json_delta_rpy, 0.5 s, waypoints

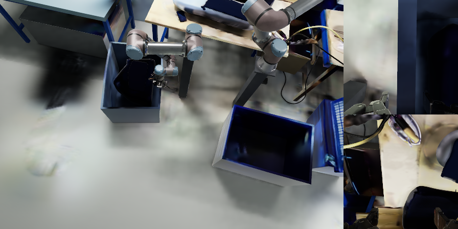R 373 -369 1140, 47 0 -88, 2 100 1, 87. L -180 517 353, 7 -1 -100, -20 98 -2, 57. Camera -1162 218 2044, 39 7 -92, 24 -97 3

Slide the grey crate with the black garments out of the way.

{"right": {"grip": 1.00}, "left": {"position": {"x": 91.7, "y": 18.1, "z": 1.3}, "rotation": {"roll": -0.3, "pitch": -2.3, "yaw": 0.0}, "grip": 0.66}}
